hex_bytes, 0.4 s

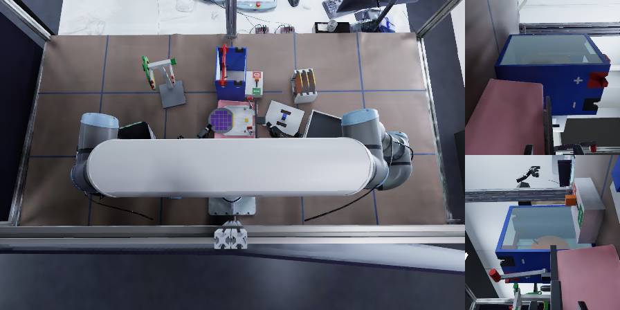R 183 1497 493, -64 0 77, -1 100 0, 43. L -138 1496 480, 60 0 80, 0 -100 -1, 42. Camera 1607, -1 98 21, 100 1 0

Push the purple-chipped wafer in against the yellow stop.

8008008008008008008567F88027DA800800800864
